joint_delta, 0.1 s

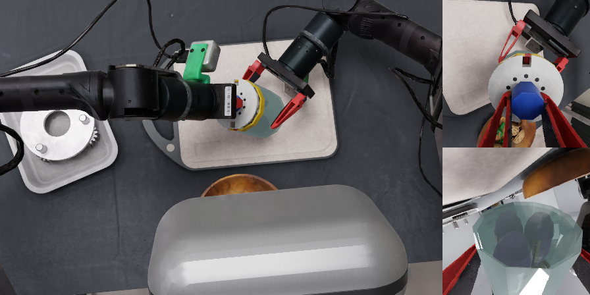R joints 13 164 -129 60 -89 88, 378 -51 105, -67 72 -20, -73 -59 35, 86. L joints -30 151 -56 23 57 -86, 370 0 174, 10 -56 -82, -22 -82 53, 28. Camera 154 39 1038, 17 -2 -99, -12 -99 0

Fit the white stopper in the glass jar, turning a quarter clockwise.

R500502496501494498474 L495528499512543477472
